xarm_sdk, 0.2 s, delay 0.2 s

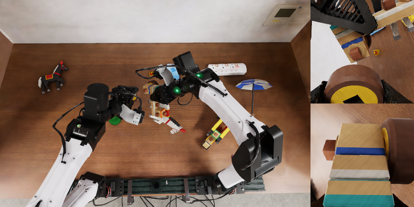R 329 13 195, 7 69 -72, 64 -59 -50, 31. L 315 94 243, 66 -56 -51, -42 28 -86, 51. Camera 14 29 860, 39 -2 -92, -2 -100 1
right.set_servo_cartesian([328.9, 12.9, 194.7, -145.1, -28.6, 28.8])
right.set_gripper_position(281)
left.set_servo_cartesian([314.5, 94.1, 243.0, -120.5, -2.9, -128.5])
left.set_gripper_position(463)

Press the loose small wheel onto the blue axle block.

right.set_servo_cartesian([328.9, 12.9, 194.6, -145.1, -28.6, 28.8])
right.set_gripper_position(0)
left.set_servo_cartesian([314.9, 79.5, 237.9, -120.1, -1.9, -130.8])
left.set_gripper_position(95)
